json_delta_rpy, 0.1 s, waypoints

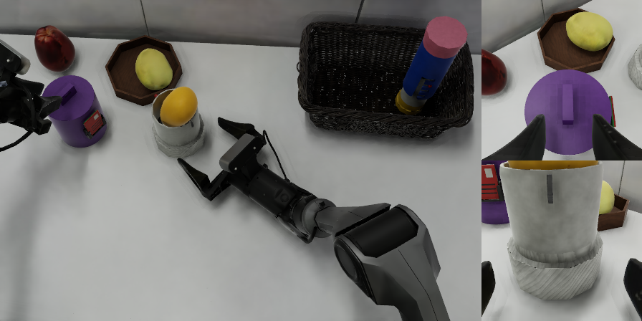R 455 81 36, 58 80 -13, 81 -59 0, 99. L 465 326 152, 59 -39 -71, -55 -83 0, 33. Camera 16 -16 951, 41 3 -91, 7 -100 0

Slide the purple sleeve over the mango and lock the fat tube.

{"right": {"position": {"x": 7.1, "y": 12.5, "z": -1.9}, "rotation": {"roll": 0.0, "pitch": 0.1, "yaw": 0.3}, "grip": 1.00}, "left": {"position": {"x": 10.4, "y": -5.2, "z": -12.0}, "rotation": {"roll": -0.1, "pitch": 0.0, "yaw": 0.1}, "grip": 0.32}}
